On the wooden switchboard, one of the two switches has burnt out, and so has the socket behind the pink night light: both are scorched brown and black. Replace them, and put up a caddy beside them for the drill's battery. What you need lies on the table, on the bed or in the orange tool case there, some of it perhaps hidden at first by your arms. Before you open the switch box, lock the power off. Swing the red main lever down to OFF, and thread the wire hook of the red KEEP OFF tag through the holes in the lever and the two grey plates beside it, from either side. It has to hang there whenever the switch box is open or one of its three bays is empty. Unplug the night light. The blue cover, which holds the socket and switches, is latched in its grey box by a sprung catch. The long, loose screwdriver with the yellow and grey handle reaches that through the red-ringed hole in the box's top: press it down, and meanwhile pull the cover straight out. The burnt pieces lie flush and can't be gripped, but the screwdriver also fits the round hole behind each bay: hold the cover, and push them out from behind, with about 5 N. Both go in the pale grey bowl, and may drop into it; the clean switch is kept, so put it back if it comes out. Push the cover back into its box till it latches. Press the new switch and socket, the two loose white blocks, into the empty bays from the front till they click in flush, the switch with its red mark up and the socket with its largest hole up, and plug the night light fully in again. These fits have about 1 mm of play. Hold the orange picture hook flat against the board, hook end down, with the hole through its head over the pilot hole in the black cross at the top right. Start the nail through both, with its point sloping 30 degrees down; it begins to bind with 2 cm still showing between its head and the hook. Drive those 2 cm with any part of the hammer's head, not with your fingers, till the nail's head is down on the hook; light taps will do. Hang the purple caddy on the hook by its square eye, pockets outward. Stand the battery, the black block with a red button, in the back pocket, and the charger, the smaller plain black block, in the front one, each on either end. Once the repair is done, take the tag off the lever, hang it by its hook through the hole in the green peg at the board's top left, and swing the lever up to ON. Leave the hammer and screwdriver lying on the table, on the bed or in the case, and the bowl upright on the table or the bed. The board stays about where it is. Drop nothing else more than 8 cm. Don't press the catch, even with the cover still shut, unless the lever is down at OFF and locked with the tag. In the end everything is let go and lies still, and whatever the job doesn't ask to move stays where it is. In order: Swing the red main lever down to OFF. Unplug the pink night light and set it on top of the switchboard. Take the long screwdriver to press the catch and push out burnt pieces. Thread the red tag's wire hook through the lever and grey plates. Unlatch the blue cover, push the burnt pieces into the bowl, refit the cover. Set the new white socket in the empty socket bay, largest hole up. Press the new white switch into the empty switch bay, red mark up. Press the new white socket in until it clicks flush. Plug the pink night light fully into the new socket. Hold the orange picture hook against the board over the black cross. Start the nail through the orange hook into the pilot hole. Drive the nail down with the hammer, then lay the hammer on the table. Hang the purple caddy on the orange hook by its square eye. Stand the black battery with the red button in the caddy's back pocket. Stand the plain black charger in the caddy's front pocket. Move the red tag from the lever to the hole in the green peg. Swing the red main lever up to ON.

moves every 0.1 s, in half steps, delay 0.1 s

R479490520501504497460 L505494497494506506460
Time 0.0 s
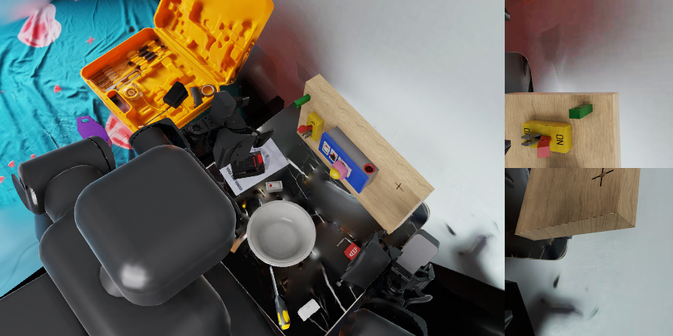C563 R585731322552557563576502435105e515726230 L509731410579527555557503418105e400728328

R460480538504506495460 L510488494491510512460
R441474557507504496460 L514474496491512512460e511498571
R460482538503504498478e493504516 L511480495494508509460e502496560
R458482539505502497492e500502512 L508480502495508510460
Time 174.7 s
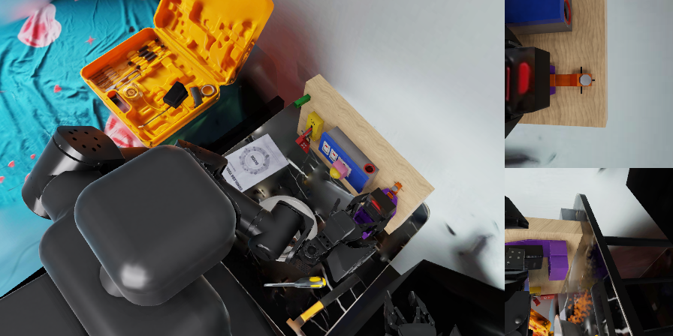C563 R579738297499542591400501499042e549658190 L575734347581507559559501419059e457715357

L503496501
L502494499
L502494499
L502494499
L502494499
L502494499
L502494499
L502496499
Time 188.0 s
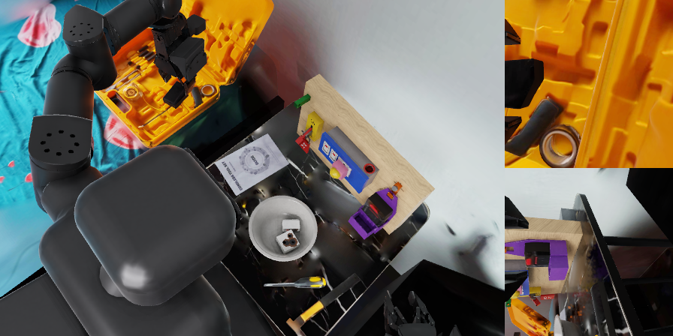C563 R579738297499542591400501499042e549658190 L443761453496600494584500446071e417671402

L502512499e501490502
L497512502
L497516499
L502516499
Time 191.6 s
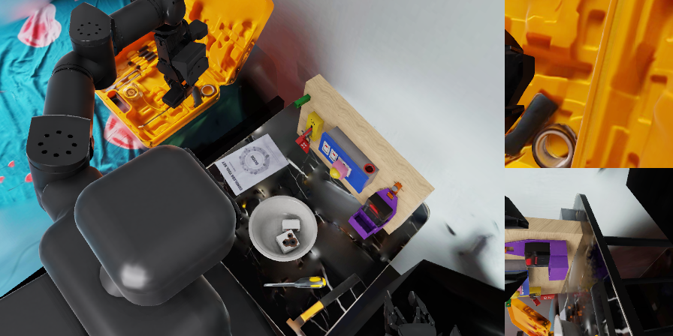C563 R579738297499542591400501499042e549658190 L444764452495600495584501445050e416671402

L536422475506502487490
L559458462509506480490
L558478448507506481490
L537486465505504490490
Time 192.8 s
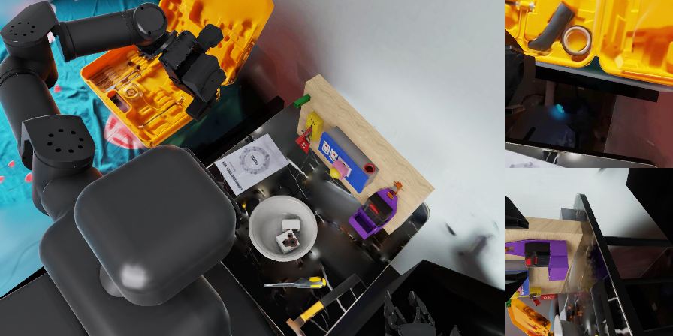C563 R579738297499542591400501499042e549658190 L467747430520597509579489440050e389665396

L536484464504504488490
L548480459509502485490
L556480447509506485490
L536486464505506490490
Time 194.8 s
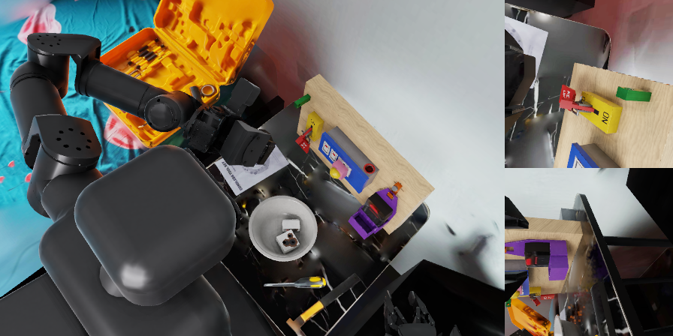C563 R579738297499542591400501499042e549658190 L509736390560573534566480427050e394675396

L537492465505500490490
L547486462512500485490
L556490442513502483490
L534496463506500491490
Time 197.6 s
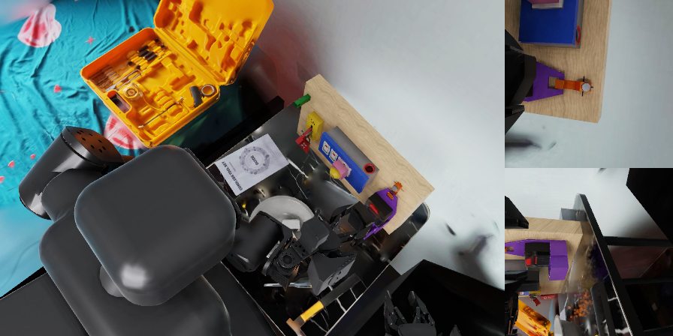C563 R579738297499542591400501499042e549658190 L563731339581509558558490419050e445722354

L521498511
L518498510501500497490
L517498508
L517498508
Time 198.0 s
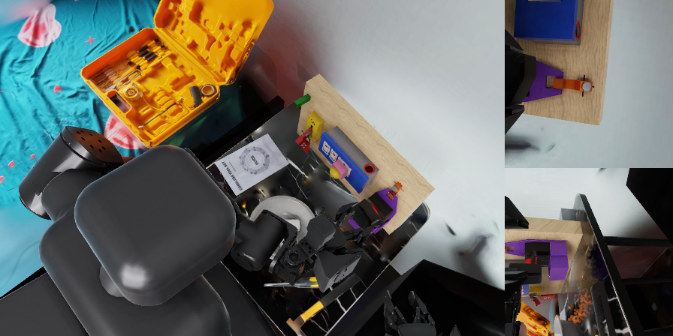C563 R579738297499542591400501499042e549658190 L566732341581509558559491419050e447722353

L518494510
L512494509
L506494506
L504494502
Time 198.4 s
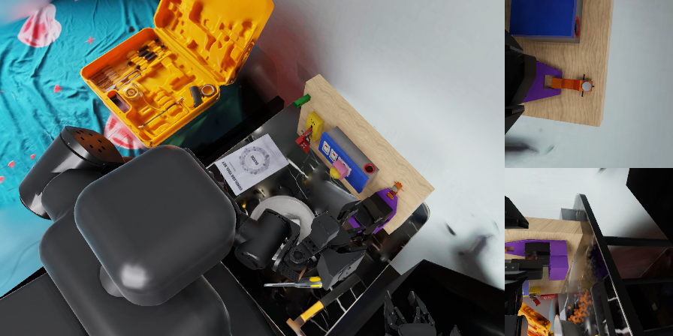C563 R579738297499542591400501499042e549658190 L568732342581508558559491420050e448721353

L505494501
L505494501
L504494502
L504494502
L504494502
L504494502
L504494502
L504494502
L503496501
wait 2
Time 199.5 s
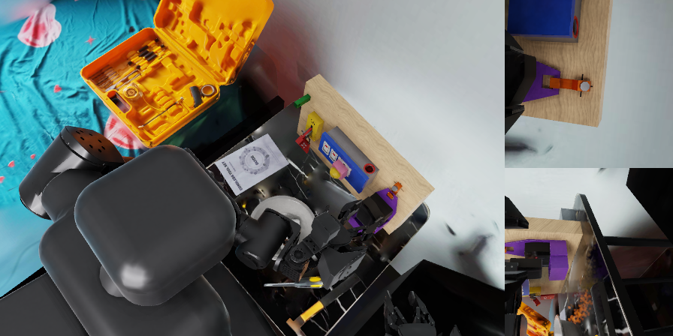C563 R579738297499542591400501499042e549658190 L568732342581508558559490420050e448721353

hold
L502506503502500496490
L504516507504500495490
L501518506
L498512501
L499504498
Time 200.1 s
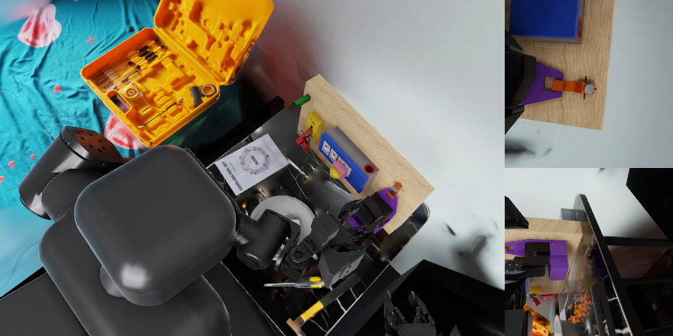C563 R579738297499542591400501499042e549658190 L569734344581505558559490419050e448722352

L499510498
L501514497
L499514498
L499514498
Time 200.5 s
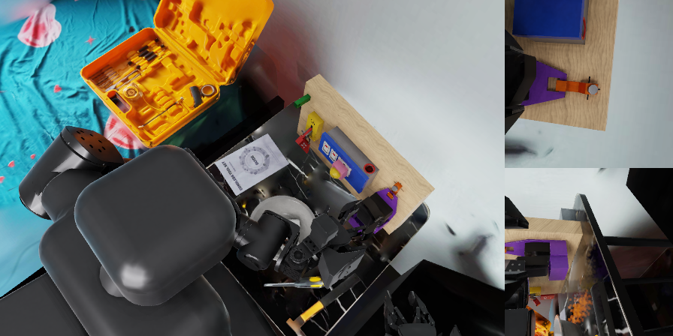C563 R579738297499542591400501499042e549658190 L569735344581505558558490419050e449722352

L499516498e507496503
L498514497e508496505
L499510498
L499510498
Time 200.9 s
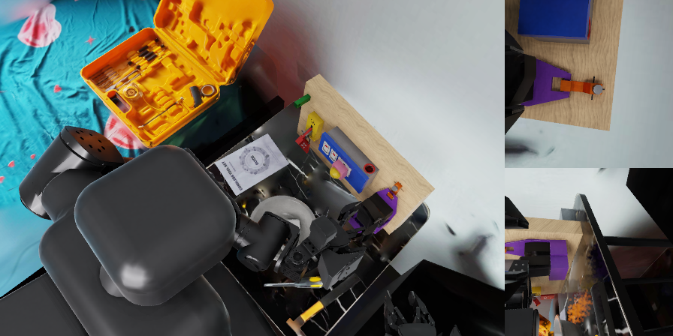C563 R579738297499542591400501499042e549658190 L569737343581504558558490419050e449721352

L497510499
L497510499
L497508499
L497508499
L497510499
L497510499
L497508499
L497508499
L497510499
L497510499
L497510499
L498494497504500500490
L499480494507502496490
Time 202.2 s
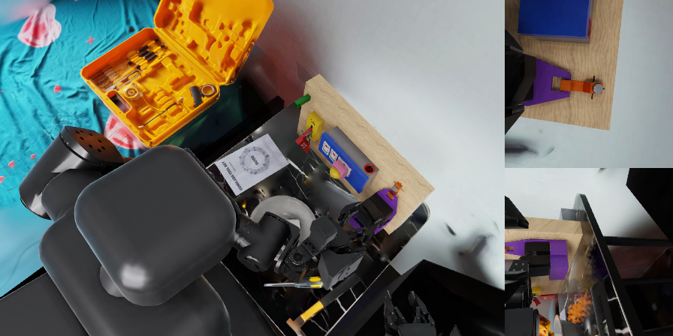C563 R579738297499542591400501499042e549658190 L569737343581504558558490419050e450721352

L499484494504502495490
L500492500
L498506501
L500512500
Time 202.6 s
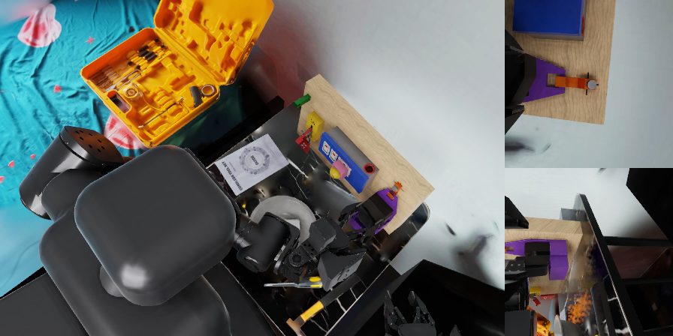C563 R579738297499542591400501499042e549658190 L569735342582501558557490419050e450721352

L500512500
L501510497
L499510498
L499512498
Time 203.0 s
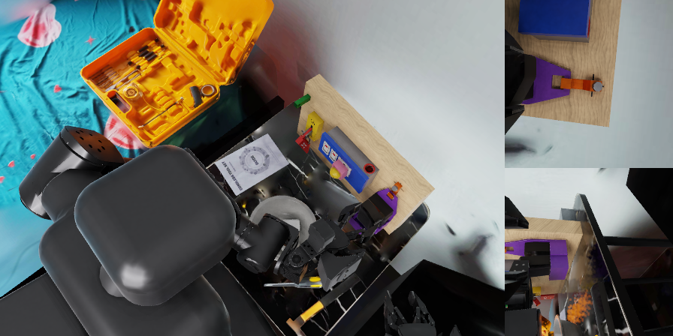C563 R579738297499542591400501499042e549658190 L569737343582501558557490419050e450721351

L499512498
L499512498
L497512499
L497512499
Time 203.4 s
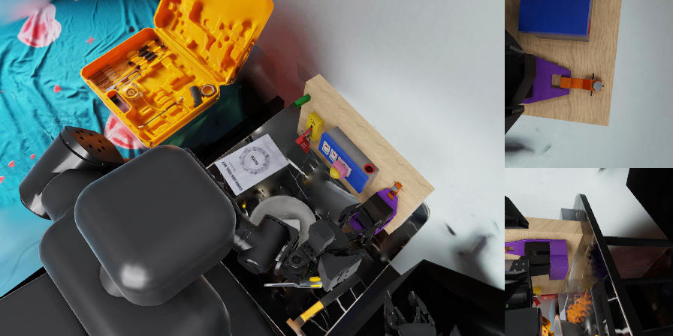C563 R579738297499542591400501499042e549658190 L570737342582500558557490419050e450721351

L497510499
L497510499
L497512499
L497512499
L497510499
L497510499
L497512499
L497512499
L496510500
L496494500
L496478500502502503490
L498484501
L501492502
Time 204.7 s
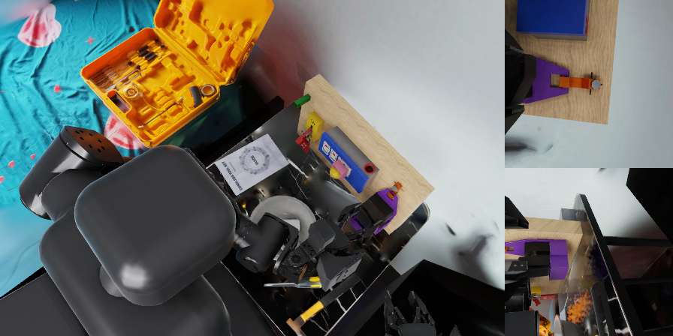C563 R579738297499542591400501499042e549658190 L569735342582501557557491418050e449721352

L501506502
L500512500
L499510498
L499510498
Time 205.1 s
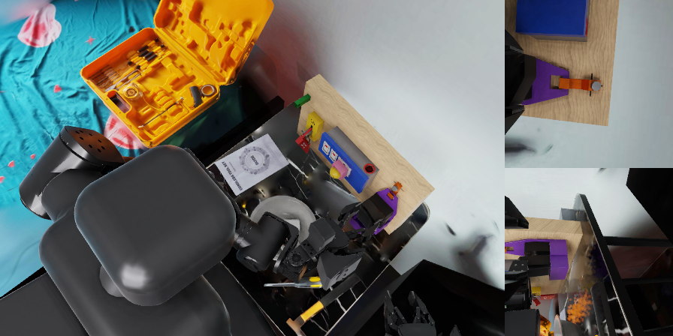C563 R579738297499542591400501499042e549658190 L569736343582501557557491418050e450721352

L501512497
L501514497
L499514498
L497512499
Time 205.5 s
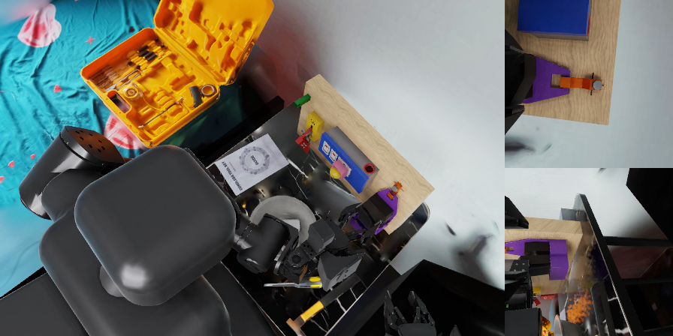C563 R579738297499542591400501499042e549658190 L570737342582499557557490418050e450721351

L497512499
L497512499
L497512499
L497512499
L497512499
L497512499
L497512499
L497512499
L497512499
L497512499
L497512499
L495500499
L495488499
L493490500
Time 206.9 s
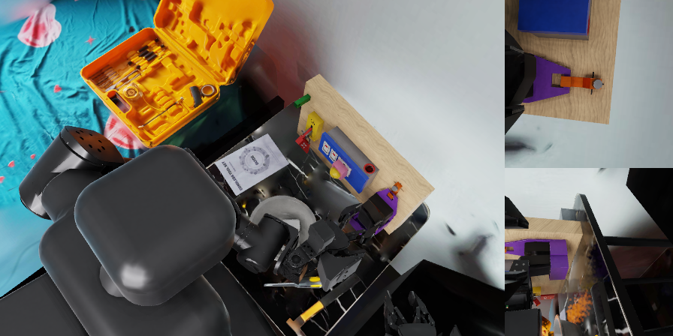C563 R579738297499542591400501499042e549658190 L569737342582500557557491418050e450721351

L493490500
L495502499
L497510499
L498512501
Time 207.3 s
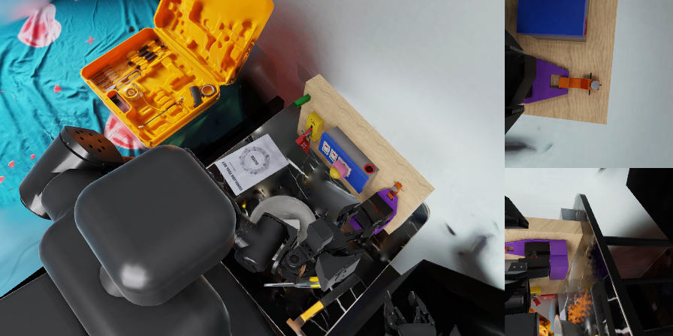C563 R579738297499542591400501499042e549658190 L568736342582501557557491418050e449721352

L499512498
L501512497
L501512497
L499504498
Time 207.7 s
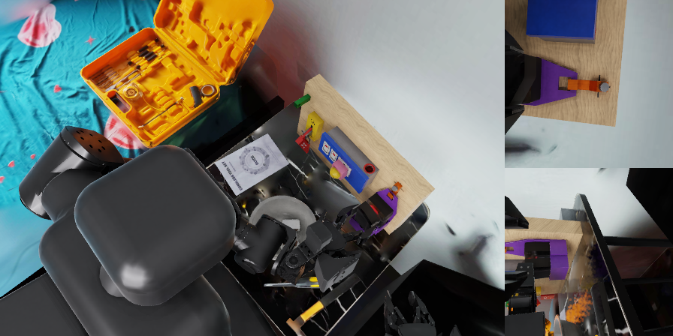C563 R579738297499542591400501499042e549658190 L568739342582501557557491418050e449722351

L499500498
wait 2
L502508499498500501490
L502514499498500504490
L503518501
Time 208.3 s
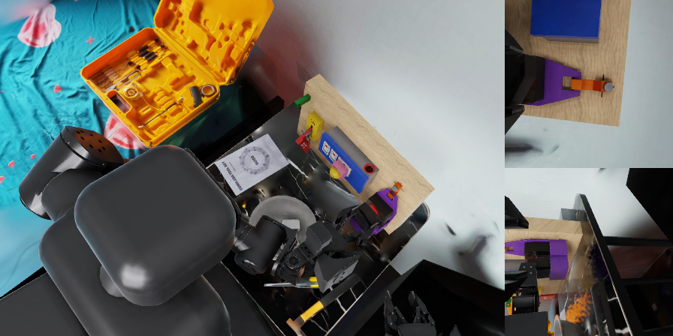C563 R579738297499542591400501499042e549658190 L568740342582502557557491418050e449722351

L501510502
L500510500497500502490
L501512502
L501514502498500504490
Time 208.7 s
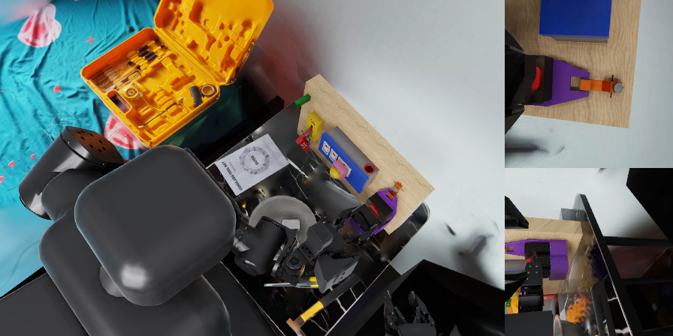C563 R579738297499542591400501499042e549658190 L569743342582504557557491418050e449722350

L501514502
L500506500
L500502500
hold
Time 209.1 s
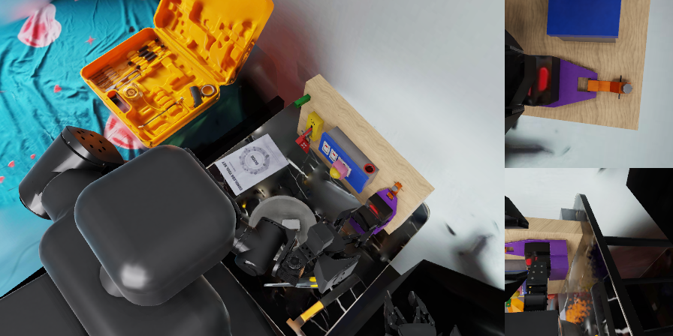C563 R579738297499542591400501499042e549658190 L569745342582506557557492418050e449722349

hold
L500500500498500501518
L500500500498500501518
L500500500500500500516
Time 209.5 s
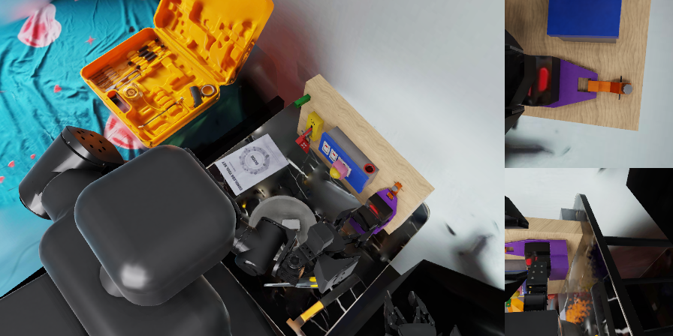C563 R579738297499542591400501499042e549658190 L569745342582506557557491418056e449722349

L500500500500500500505
L484494489
L468488478
L447476479499500503500
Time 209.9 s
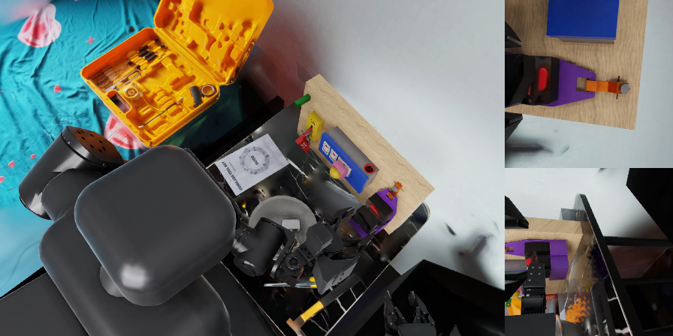C563 R579738297499542591400501499042e549658190 L567744341582506557557491419066e447723350

L434464484498500504500
L445478517495502508500
L462504545495502510500
L468514566495500510500
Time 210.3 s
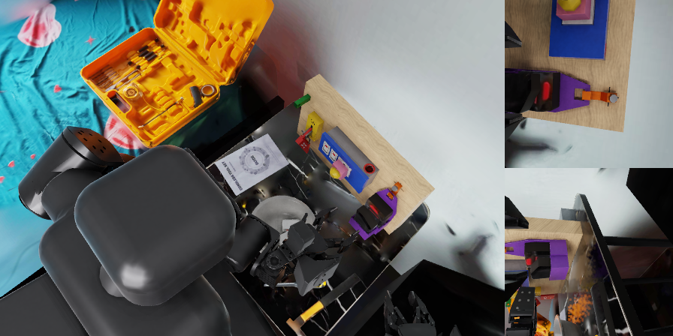C563 R579738297499542591400501499042e549658190 L556741341582511556557492418066e439723357

L482506539497500507500
L480506540497500507500e467498518
L473512552496500509500e456494524
L464518571496498512500
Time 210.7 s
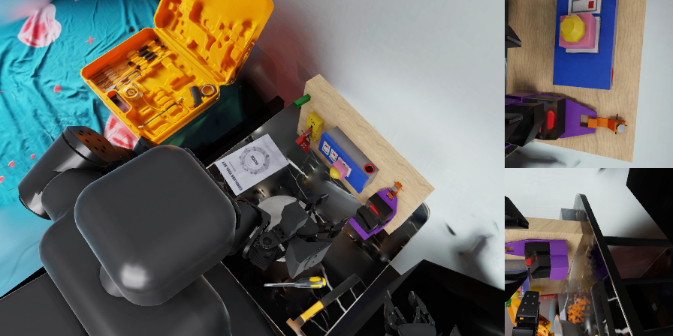C563 R579738297499542591400501499042e549658190 L551743351581518555557493418066e432721364

L480508540497500507500
L482506539497500507500
L475514551496500509500
L468514571497498511500
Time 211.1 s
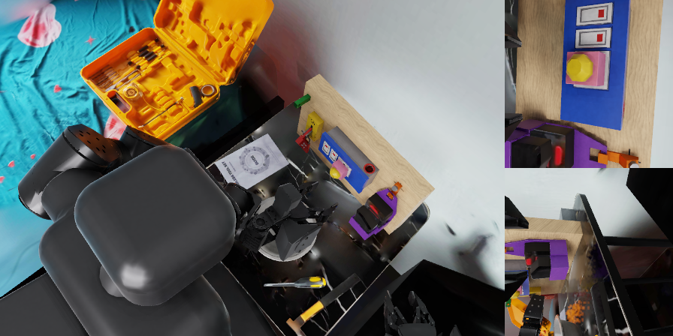C563 R579738297499542591400501499042e549658190 L546747361580525555558494419066e425719369

L483506541497500507500
L483504541497500507500
L473512552496502509500e465484519
L466516570497500511500e458478523
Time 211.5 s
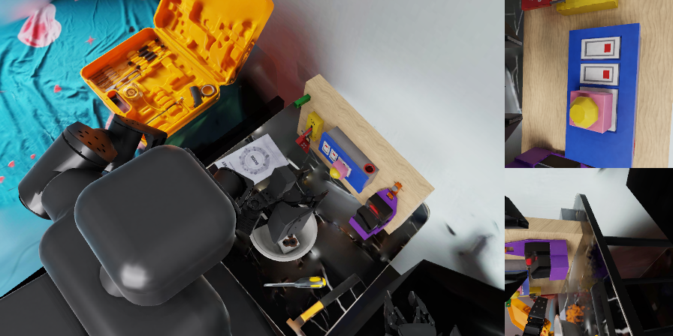C563 R579738297499542591400501499042e549658190 L541749371578532554558495419066e420715375

L478508541497498507500
L480508540497498507500
L475514551496500509500
L468514566497500511500
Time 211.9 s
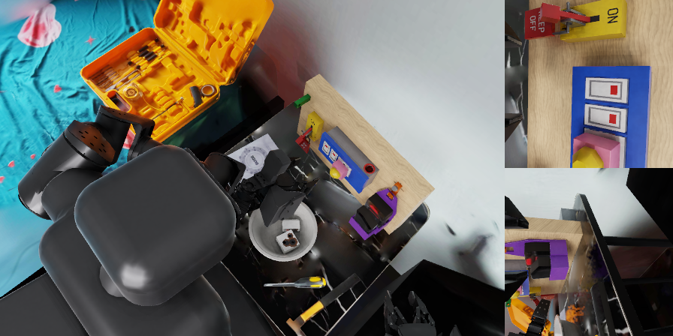C563 R579738297499542591400501499042e549658190 L536753381576538553558496419066e414711378

L481506542497500507500
L485504533499500505500
L486508530499500505500
L482506537499498505500
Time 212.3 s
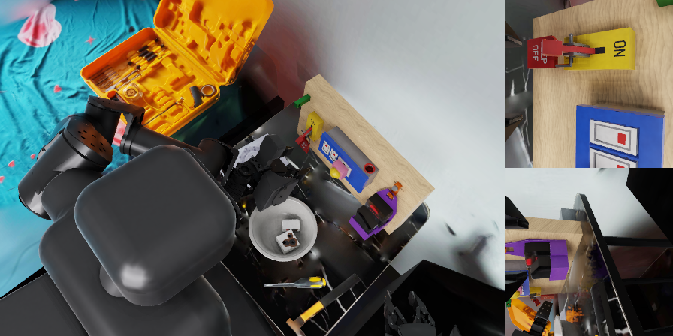C563 R579738297499542591400501499042e549658190 L532755389574543552558498419066e410707382

L487504529
L489502523500500504500
L491504520
L494502518
